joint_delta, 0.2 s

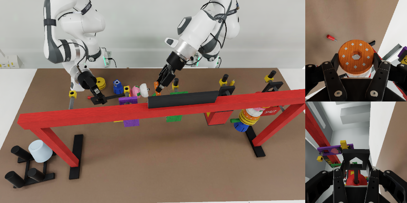R joints 5 -10 0 -153 143 118 -62, 558 -233 224, 80 60 4, -4 12 -99, 46. L joints -52 -5 10 -129 -36 163 91, 523 7 251, 42 -55 -72, 87 2 49, 64. Camera 1047 -42 876, -58 3 -81, 3 100 2

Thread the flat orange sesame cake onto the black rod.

R500500500500500500500460 L494519498519476505475459
